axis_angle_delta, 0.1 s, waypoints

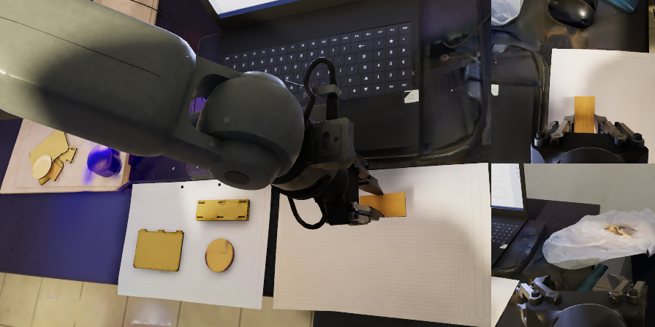R 296 -342 177, 78 20 -59, 25 -97 1, 89. L 293 -30 75, 2 -18 -98, -99 -11 0, 30. Camera 150 -208 716, 26 50 -83, 15 -87 -48

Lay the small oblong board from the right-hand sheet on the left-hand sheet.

left position: 6.7 8.2 0.0; rotation: 0.05 -0.91 0.40 5.5; gripper: 1.9
